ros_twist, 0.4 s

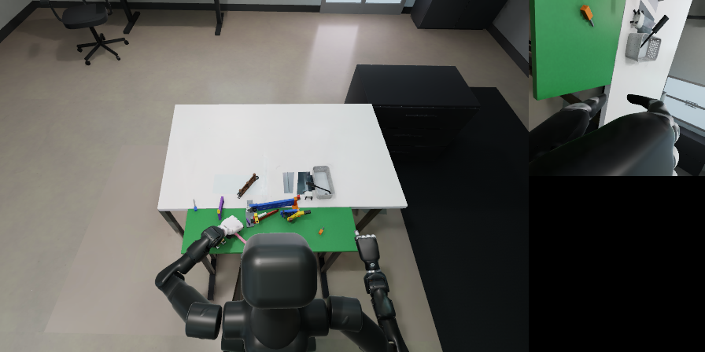R 314 -376 171, 80 2 -60, 59 16 79, 24, tips 2 91 166, 2 135 185, -10 96 122, -27 101 119, -48 106 117. L 406 147 12, 0 0 -100, 71 -70 0, 27, tips -4 101 164, -3 148 172, 7 110 114, 24 113 115, 42 111 114. Camera -88 40 1249, 56 -3 -83, -4 -100 1

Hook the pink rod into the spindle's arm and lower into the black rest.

right_twist: {linear: {x: 0.000, y: 0.000, z: 0.000}, angular: {x: 0.00, y: 0.00, z: 0.00}}
right_gripper: {position: 0.029}
right_thumb: {thumb_x: 0.000, thumb_y: 0.000, thumb_z: 0.000}
right_index: {index_x: 0.000, index_y: 0.000, index_z: 0.000}
right_middle: {middle_x: 0.000, middle_y: 0.000, middle_z: 0.000}
right_ring: {ring_x: 0.000, ring_y: 0.000, ring_z: 0.000}
right_little: {little_x: 0.000, little_y: 0.000, little_z: 0.000}
left_twist: {linear: {x: 0.000, y: 0.004, z: -0.010}, angular: {x: 0.00, y: 0.00, z: 0.00}}
left_gripper: {position: 0.024}
left_thumb: {thumb_x: 0.000, thumb_y: 0.000, thumb_z: 0.000}
left_index: {index_x: 0.000, index_y: 0.000, index_z: 0.000}
left_middle: {middle_x: 0.000, middle_y: 0.000, middle_z: 0.000}
left_ring: {ring_x: 0.000, ring_y: 0.000, ring_z: 0.000}
left_little: {little_x: 0.000, little_y: 0.000, little_z: 0.000}
